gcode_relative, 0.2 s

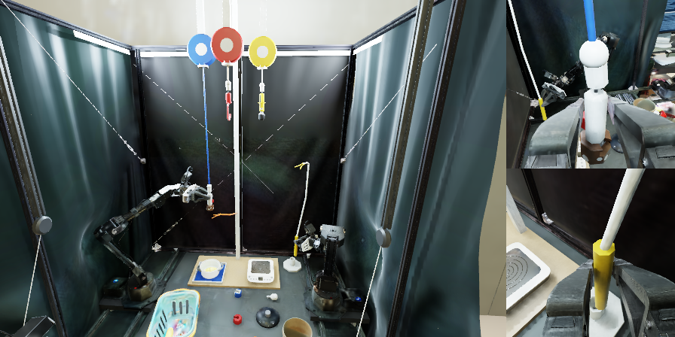R 307 -352 191, 69 68 -25, 71 -71 1, 18. L 122 121 542, -12 -99 -4, -99 12 0, 21. Camera -999 -168 1026, 96 6 -28, 6 -100 1

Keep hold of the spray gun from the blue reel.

T1 G91 G1 X-0.1 Y-0.1 Z0.6 A0.0 B0.0 C-0.1 S0.0
T2 G91 G1 X0.0 Y0.0 Z0.0 A0.0 B0.0 C0.0 S0.0
